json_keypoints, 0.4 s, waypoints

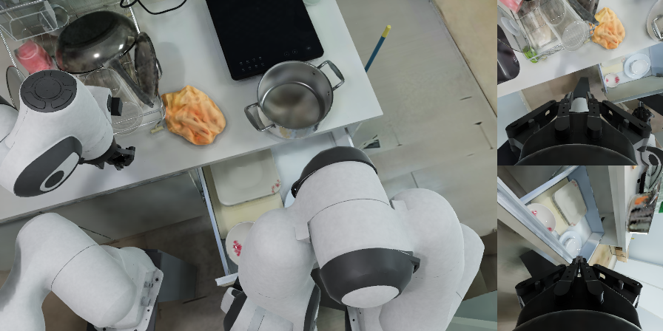R 34 -65 4, 67 -30 -68, 64 -25 73, 1. L 216 309 315, 0 8 -100, 0 -100 -8, 30. Camera -25 7 1126, 29 1 -96, 4 -100 0
{"right": {"points": [-46.0, -29.3, 85.7, 27.4, -62.4, -3.9, 41.0, -67.8, 11.7]}, "left": {"points": [215.6, 298.5, 435.0, 215.6, 283.8, 313.3, 215.6, 333.4, 317.5]}}

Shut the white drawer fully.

{"right": {"points": [-122.3, -49.5, 16.8, -32.2, -55.1, -62.9, -20.3, -55.9, -46.8]}, "left": {"points": [215.6, 298.5, 434.9, 215.6, 283.5, 313.2, 215.6, 333.7, 317.5]}}
